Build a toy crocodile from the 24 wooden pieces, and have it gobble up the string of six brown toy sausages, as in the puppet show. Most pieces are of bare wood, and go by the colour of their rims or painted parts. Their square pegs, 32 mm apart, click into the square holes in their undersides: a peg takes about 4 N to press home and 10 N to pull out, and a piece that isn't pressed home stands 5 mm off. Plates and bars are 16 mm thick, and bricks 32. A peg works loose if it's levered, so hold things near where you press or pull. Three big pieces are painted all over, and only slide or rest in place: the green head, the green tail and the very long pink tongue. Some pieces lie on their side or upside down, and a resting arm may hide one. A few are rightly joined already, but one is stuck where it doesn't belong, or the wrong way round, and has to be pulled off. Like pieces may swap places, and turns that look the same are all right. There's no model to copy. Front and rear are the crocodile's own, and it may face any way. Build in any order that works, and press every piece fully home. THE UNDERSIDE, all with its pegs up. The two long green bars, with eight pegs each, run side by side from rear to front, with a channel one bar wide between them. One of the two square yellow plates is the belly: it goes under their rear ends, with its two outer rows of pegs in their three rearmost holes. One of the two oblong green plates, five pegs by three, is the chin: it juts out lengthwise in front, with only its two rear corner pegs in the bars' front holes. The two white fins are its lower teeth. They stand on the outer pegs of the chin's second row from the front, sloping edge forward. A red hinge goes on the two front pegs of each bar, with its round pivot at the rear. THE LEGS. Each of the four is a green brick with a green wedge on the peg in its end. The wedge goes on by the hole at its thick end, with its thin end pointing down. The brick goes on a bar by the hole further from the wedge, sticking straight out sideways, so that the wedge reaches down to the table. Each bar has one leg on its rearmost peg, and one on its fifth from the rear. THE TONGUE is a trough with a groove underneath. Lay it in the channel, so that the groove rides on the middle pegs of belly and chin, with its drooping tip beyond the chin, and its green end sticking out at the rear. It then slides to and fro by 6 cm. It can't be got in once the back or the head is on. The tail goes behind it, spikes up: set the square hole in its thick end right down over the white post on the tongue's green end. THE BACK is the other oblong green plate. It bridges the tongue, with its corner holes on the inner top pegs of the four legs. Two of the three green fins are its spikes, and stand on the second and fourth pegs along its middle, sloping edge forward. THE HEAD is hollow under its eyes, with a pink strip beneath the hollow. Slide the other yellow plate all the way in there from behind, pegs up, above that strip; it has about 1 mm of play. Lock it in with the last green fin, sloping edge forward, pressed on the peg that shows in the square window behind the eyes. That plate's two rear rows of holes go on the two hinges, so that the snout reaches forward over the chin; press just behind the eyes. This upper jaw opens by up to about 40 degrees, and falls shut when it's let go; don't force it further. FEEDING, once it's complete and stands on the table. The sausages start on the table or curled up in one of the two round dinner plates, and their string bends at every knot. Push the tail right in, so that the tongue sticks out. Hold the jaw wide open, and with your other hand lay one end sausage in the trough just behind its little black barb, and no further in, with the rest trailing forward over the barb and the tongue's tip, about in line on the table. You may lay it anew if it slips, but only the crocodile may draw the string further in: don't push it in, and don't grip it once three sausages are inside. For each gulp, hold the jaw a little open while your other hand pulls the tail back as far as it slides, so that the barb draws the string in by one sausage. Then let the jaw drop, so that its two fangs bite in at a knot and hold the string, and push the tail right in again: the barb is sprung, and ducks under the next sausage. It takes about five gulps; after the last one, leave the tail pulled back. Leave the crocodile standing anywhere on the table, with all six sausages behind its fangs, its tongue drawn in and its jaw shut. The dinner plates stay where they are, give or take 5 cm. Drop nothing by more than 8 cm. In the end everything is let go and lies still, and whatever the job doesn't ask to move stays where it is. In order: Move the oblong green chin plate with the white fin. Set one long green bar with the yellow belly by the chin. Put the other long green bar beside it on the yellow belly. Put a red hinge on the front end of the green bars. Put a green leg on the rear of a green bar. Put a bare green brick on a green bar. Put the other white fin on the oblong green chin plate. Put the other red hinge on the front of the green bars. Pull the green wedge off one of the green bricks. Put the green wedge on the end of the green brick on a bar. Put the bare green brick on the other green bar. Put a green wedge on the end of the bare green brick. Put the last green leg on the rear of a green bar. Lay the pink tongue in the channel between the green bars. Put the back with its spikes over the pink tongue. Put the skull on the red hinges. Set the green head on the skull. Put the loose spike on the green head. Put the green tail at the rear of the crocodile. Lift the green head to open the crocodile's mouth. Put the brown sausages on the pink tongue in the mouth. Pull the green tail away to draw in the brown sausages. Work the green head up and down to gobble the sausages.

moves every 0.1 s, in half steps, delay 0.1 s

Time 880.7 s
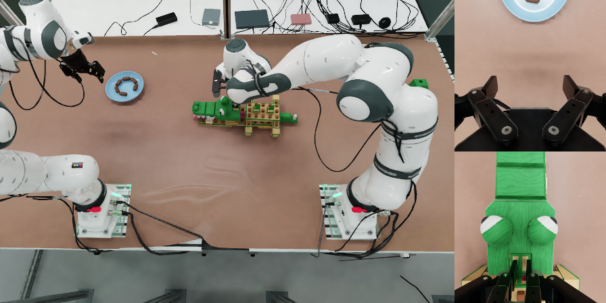C565 R505743424499600503507497600016e587621352 L356708427500600500600500498088e364603313

R509364491498500498540
R509392491498500498540
R508430489498500498540
R506472487498498498540
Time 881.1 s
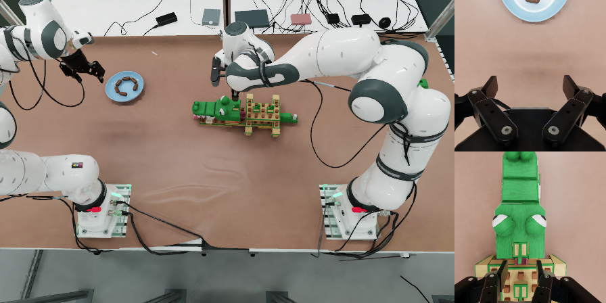C565 R505726424499600504508496600055e591617349 L356708427500600500600500498088e364603313

R506498487495498497533
R506506487495498497521
R505504489495498497509
R503504492
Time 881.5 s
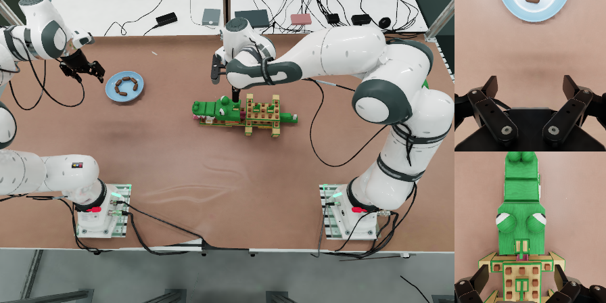C565 R506726423500600503508497600088e592616348 L356708427500600500600500498088e364603313

R499502494
hold
hold
hold
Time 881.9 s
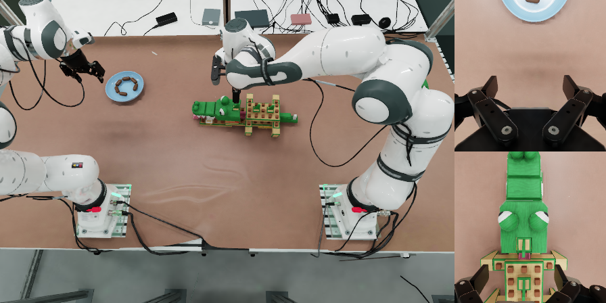C565 R507726422501600502507498600088e592616349 L356708427500600500600500498088e364603313

hold
R508500515500502502500e503502506
R538502551500510502500e508504517
R583504603500522500500e521506535
R642506660500536500500e534510556
R699506704500548500500e551516572
R656504658500538500500e538514557
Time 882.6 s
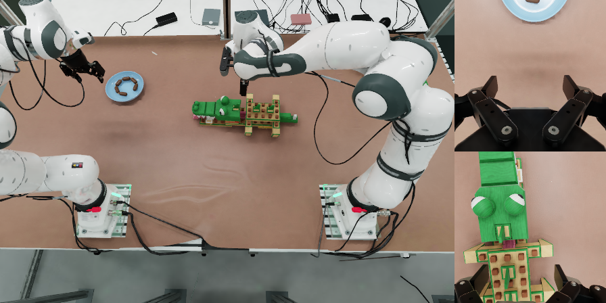C565 R523727440501600502522498598088e596617353 L356708427500600500600500498088e364603313

R687506661498542500500e549516562
R716506657498548500500e559518562
R765508662498556500500e576520568
R705506620500542502500e560516552
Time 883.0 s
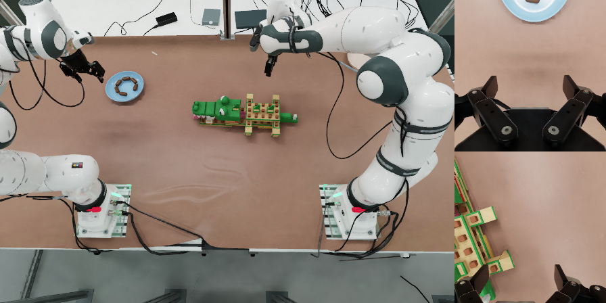C565 R557728465502600501545498589088e604619362 L356708427500600500600500498088e364603313

R721506608500542502500e568516549
R716506586500542502500e570516540
R723504575500544502500e574518538
R706502560500540502500e569516533
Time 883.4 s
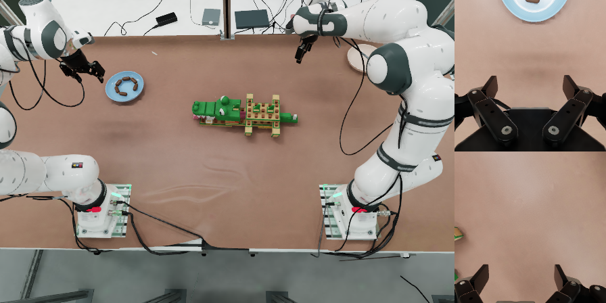C565 R595729480503600501564498577088e615621368 L356708427500600500600500498088e364603313

R649502539498530502500e554514525
R574500522498516502500e531510516
R514498512500506502500
R485496508
